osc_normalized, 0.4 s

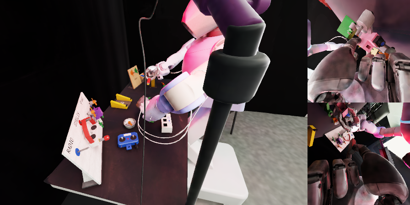R 404 -101 191, 4 92 -38, -99 -2 -14, 17, tips -48 -76 197, -46 -102 197, -28 -75 101, -8 -76 93, 11 -84 84. L 375 33 66, -24 -74 -63, 95 -32 2, 28, tips -48 77 195, -47 114 194, -28 79 96, -7 80 91, 13 87 82. Camera 236 816 597, 12 -82 -55, -99 -15 0

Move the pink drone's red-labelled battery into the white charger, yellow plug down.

[-0.022, -0.009, 0.010, 0.000, 0.000, 0.000, 0.78, 0.000, 0.000, 0.000, 0.000, 0.000, 0.000, 0.000, 0.000, 0.000, 0.000, 0.000, 0.000, 0.000, 0.000, 0.000, -0.004, 0.007, -0.045, 0.000, 0.011, -0.011, 0.62, 0.000, 0.000, 0.000, 0.000, 0.000, 0.000, 0.000, 0.000, 0.000, 0.000, 0.000, 0.000, 0.000, 0.000, 0.000]
